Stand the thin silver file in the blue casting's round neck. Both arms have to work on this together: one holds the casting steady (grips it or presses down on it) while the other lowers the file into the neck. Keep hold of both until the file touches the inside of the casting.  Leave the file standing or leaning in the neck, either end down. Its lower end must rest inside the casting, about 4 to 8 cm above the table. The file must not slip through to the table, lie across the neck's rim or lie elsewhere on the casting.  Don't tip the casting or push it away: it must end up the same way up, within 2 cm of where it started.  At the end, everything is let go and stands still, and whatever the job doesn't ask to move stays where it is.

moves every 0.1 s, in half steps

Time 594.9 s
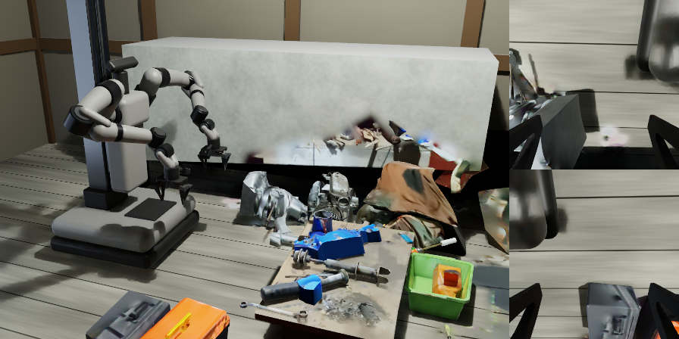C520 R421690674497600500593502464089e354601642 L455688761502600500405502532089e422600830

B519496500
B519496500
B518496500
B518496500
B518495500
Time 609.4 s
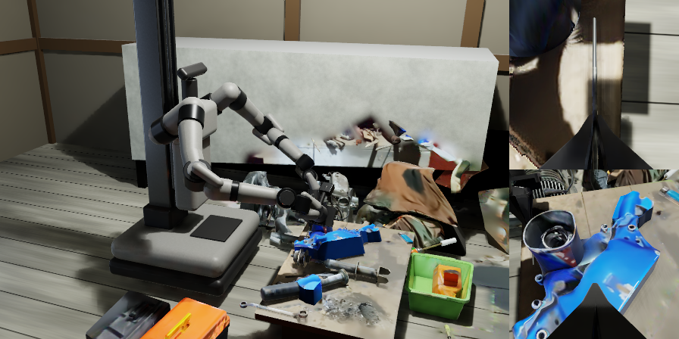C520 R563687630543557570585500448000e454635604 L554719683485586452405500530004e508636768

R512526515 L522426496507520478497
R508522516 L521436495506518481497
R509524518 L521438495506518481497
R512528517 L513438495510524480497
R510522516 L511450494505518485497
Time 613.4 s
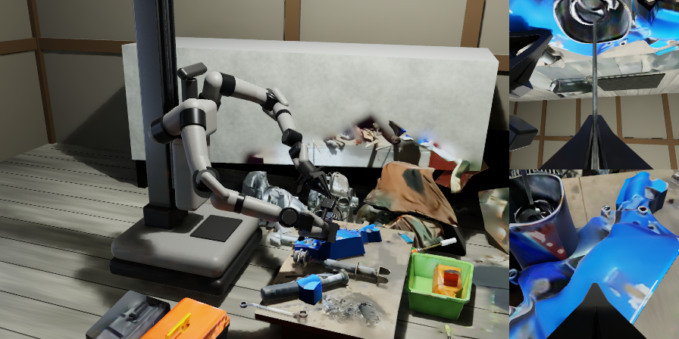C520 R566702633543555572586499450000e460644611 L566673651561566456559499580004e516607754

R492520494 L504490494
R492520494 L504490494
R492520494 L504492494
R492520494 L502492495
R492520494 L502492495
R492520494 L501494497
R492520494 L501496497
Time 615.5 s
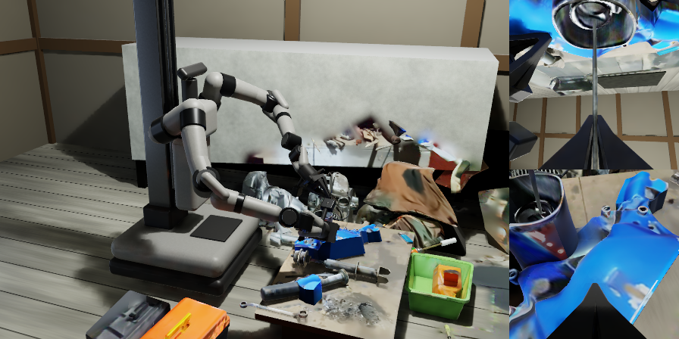C520 R566702633543555572586499450000e460644611 L566675650562564455559499580004e516609754

R492520494 L492520503
R492520494 L494518502
R492520494 L494520502
R492520494 L494520502
R492520494 L492520503
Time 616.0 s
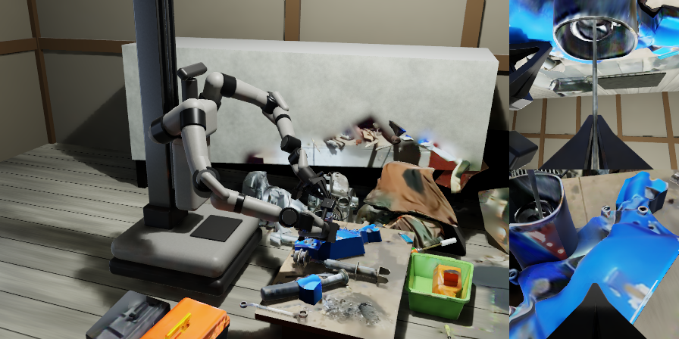C520 R566702633543555572586499450000e460644611 L565678651562564455559499580004e516611753

R492520494 L494520502
R492520494 L494520502
R492520494 L494520502
R492520494 L492520503
R492520494 L494518502
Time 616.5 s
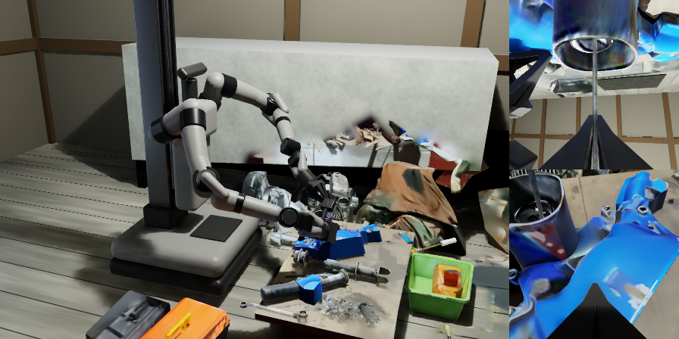C520 R566702633543555572586499450000e460644611 L565681651562564455559499580004e516612753

R492520494 L494518502
R492520494 L494520502
R492520494 L492520503
R492520494 L492520503
R494518494 L494520502
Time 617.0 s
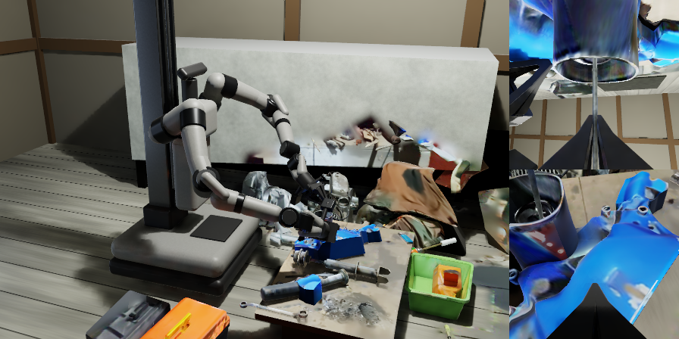C520 R566702633543555572586499450000e460644611 L565683651562564455559499580004e516614753

R492520494 L494518502
R492520494 L494518502
R492520494 L494518502
R492520494 L494518502
R492520494 L494520500
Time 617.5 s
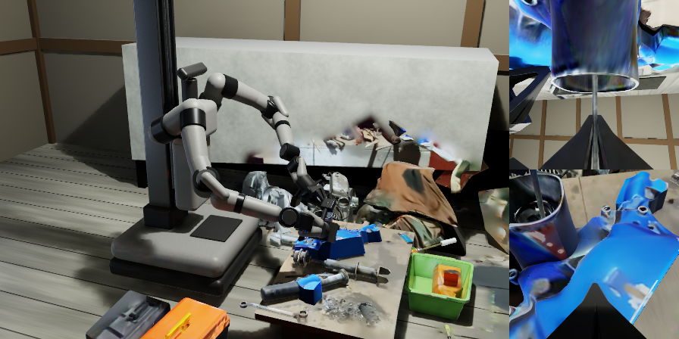C520 R566702633543555572586499450000e460644611 L565686651562564455559499580004e516615753

R492520494 L494518500
R492520494 L494518502
R492520494 L494518502
R492520494 L494522502
R492520494 L500500500500500500496
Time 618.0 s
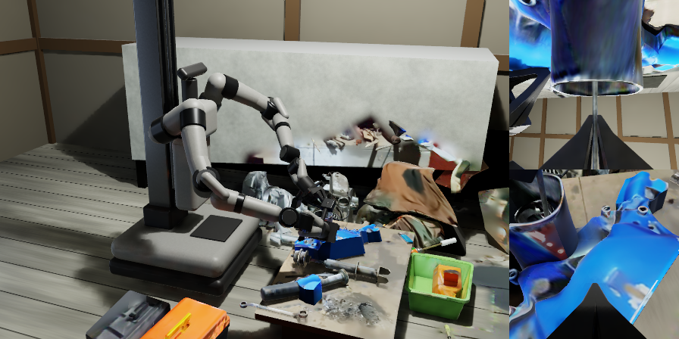C520 R566702633543555572586499450000e460644611 L565687650563563454560499580004e516616752

R492520494 L500500500
R492520494
R492520494 L498504501
R492520494 L496504501500500500528
R492520494 L496504501500500500528
R492520494 L499504503501500502521
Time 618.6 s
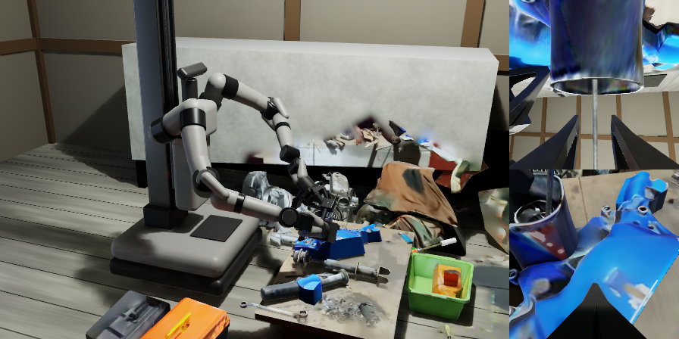C520 R566702633543555572586499450000e460644611 L566687650563563454560499580028e516616752

R492520494 L499506503
R492520494 L497504503
R492520494 L499504503
R492520494
R492520494 L481482513
R492520494 L464464525
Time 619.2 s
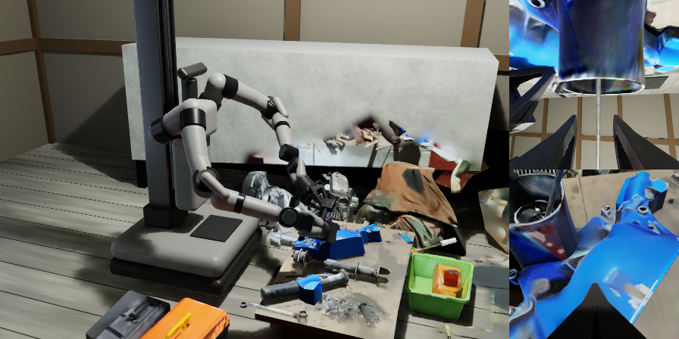C520 R566702633543555572586499450000e460644611 L564686651562563453560501580030e516616753

R491484493 L471444527
R490448491 L492432524
R489420481 L498426520
R496402472 L496426514
R501436478 L503454509
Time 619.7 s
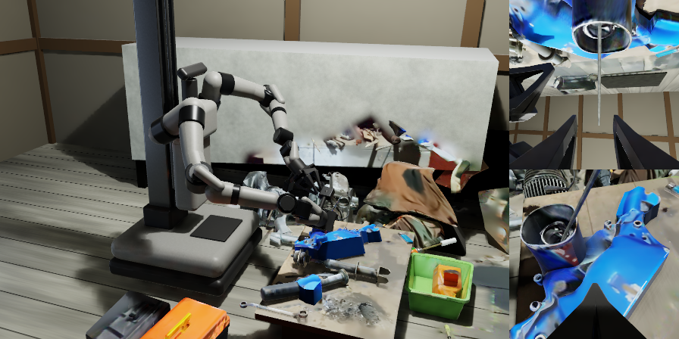C520 R563689630542557571586501449000e455637605 L557670655561563453560501580030e513604760

R500480489 L506482506
L505500507
R497506503 L505502507
L503502508
L502502506
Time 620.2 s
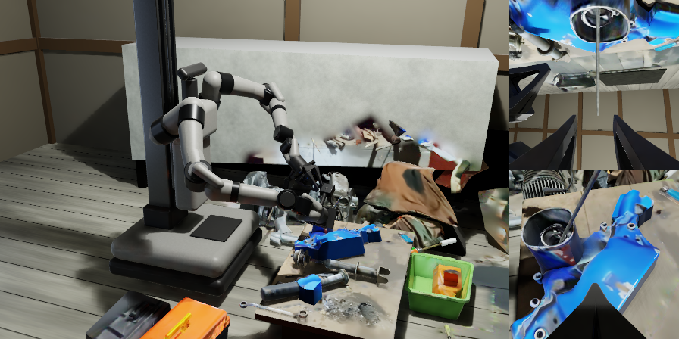C520 R563688629542557571586501448000e455636604 L558668655562563453560500580030e513603760

L501502504
hold
hold
hold
hold
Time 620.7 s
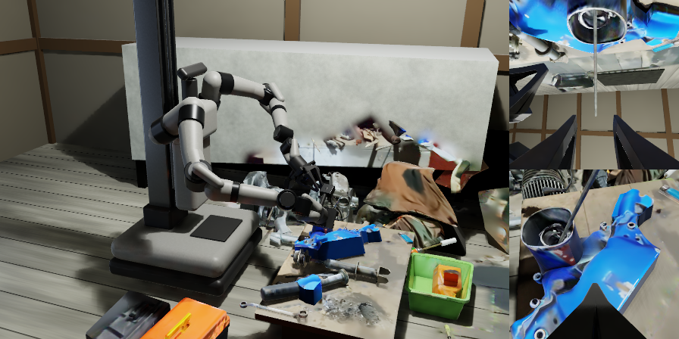C520 R563688629542557570585501448000e455636604 L558669655562563454560500580030e513603760

hold
hold
hold
hold
hold
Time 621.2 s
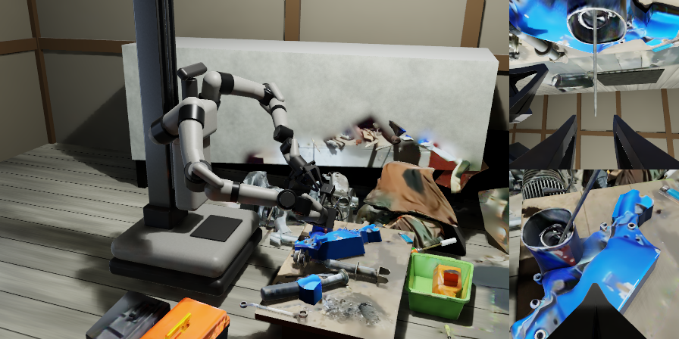C520 R563688629542557570585501448000e455636604 L558669656562563454560500580030e513603760

hold
hold
hold
hold
hold
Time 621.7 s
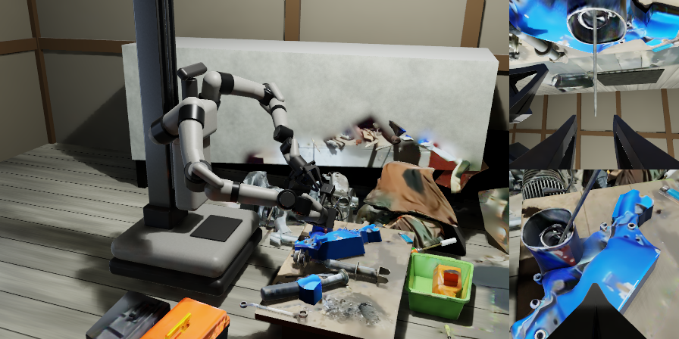C520 R563688629542557570585501448000e455636604 L558669656562563454560500580030e513603760

done
